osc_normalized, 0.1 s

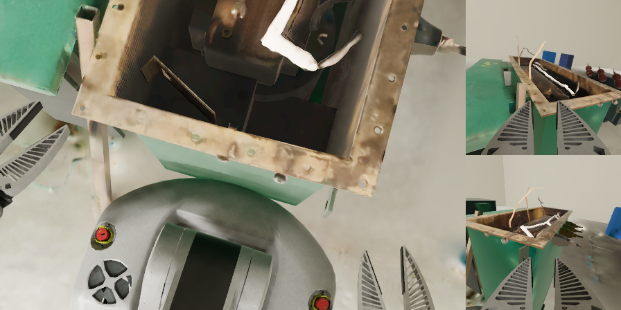R 396 -225 320, 88 37 -30, 41 -91 9, 42. L 431 258 342, 88 -42 -23, -39 -91 15, 46. Camera 349 -29 1119, 15 5 -99, 31 -95 0

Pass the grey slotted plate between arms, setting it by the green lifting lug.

[0.036, 0.020, 0.051, -0.035, -0.001, 0.070, 0.41, 0.078, -0.026, 0.049, 0.062, -0.001, -0.072, 0.35]
